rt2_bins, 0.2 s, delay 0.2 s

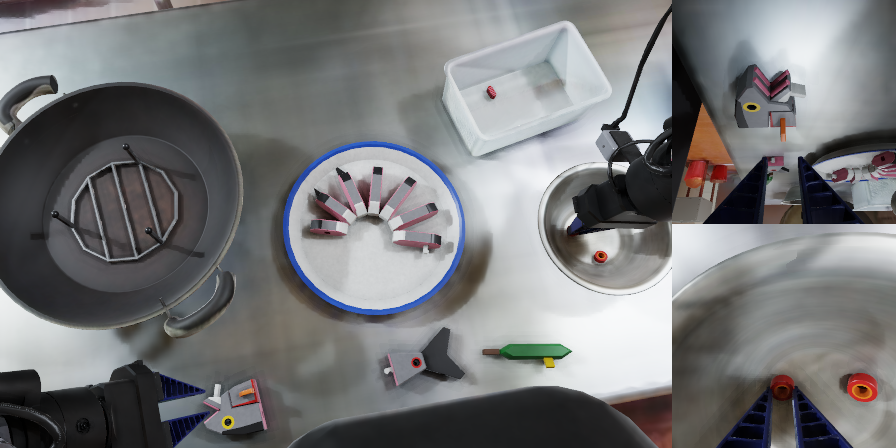R 345 -395 18, 9 23 -97, -11 -97 -24, 17. L 187 181 93, 6 -54 -84, 99 11 1, 25. Camera 155 11 838, 30 -5 -95, -17 -99 0

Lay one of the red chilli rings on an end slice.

0 127 129 128 128 128 128 255 128 128 128 128 128 128 190
